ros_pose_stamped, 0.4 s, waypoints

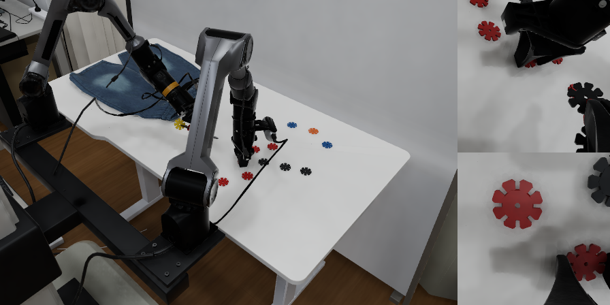R 328 -160 12, 0 0 -100, -63 -77 0, 31. L 274 -62 107, 7 -83 -55, -74 -42 53, 2. Camera -344 -717 794, 56 51 -66, 67 -74 0
right_pose: {position: {x: 0.3280, y: -0.1599, z: 0.0122}, orientation: {x: -0.942, y: 0.336, z: 0.002, w: 0.001}}
right_gripper: {position: 0.0306}
left_pose: {position: {x: 0.2743, y: -0.0622, z: 0.1073}, orientation: {x: 0.812, y: -0.343, z: 0.219, w: 0.418}}
left_gripper: {position: 0.0016}

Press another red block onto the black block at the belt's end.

right_pose: {position: {x: 0.3274, y: -0.1608, z: 0.0516}, orientation: {x: -0.938, y: 0.344, z: 0.020, w: 0.025}}
right_gripper: {position: 0.0000}
left_pose: {position: {x: 0.2827, y: -0.0651, z: 0.1068}, orientation: {x: 0.830, y: -0.287, z: 0.202, w: 0.434}}
left_gripper: {position: 0.0000}
